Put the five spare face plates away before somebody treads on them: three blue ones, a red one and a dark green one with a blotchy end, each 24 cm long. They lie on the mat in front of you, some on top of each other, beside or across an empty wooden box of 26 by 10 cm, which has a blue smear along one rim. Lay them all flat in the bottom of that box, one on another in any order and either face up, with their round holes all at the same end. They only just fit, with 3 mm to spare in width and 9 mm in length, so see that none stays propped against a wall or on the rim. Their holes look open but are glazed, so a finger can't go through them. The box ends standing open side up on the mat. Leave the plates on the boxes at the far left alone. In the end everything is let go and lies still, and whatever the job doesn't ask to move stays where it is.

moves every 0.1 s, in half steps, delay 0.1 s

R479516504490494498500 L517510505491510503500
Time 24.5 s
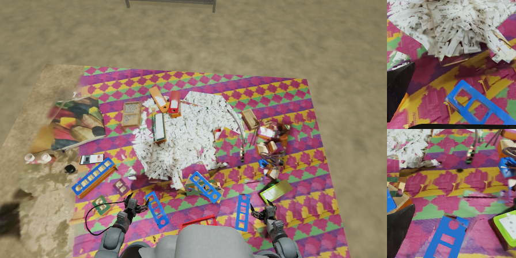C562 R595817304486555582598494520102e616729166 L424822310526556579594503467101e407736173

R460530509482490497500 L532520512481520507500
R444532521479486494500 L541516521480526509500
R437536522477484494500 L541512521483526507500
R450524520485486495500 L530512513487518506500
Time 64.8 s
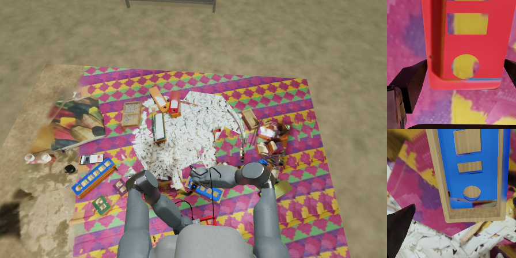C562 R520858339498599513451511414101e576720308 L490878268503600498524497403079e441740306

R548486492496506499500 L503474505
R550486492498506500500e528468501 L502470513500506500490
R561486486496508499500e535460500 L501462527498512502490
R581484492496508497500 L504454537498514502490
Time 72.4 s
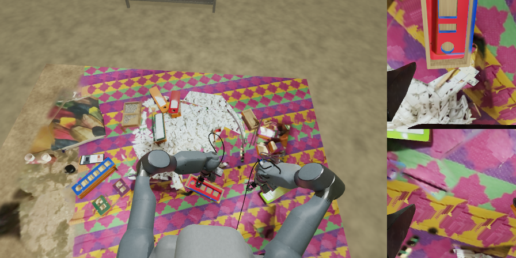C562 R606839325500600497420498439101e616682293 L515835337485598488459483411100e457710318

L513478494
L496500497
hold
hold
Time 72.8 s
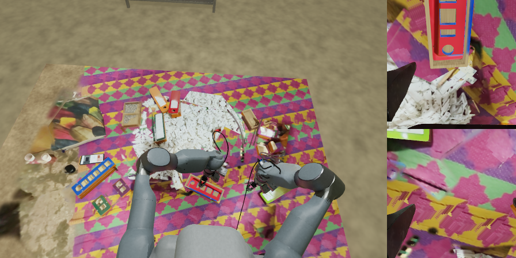C562 R606839325500600497420498439101e616682293 L519830336486598489458484411100e458705319

hold
hold
hold
hold
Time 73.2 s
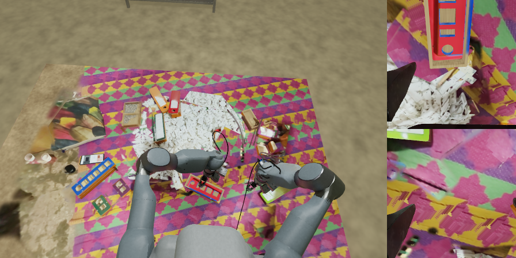C562 R606839325500600497420498439101e616682293 L519830336486598489458484411100e458705319

hold
hold
hold
hold
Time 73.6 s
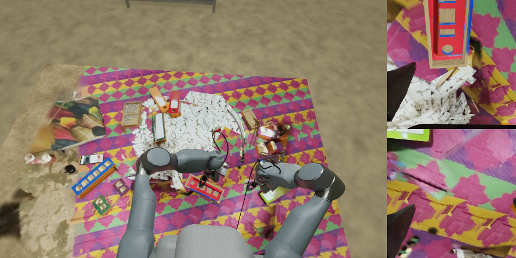C562 R606839325500600497420498439101e616682293 L519830336486598489458484411100e458705319

hold
hold
hold
hold
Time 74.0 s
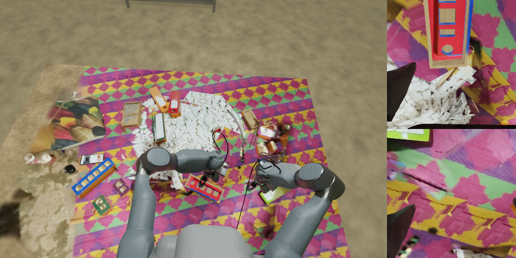C562 R606839325500600497420498439101e616682293 L519830336486598489458483411100e458705319

done
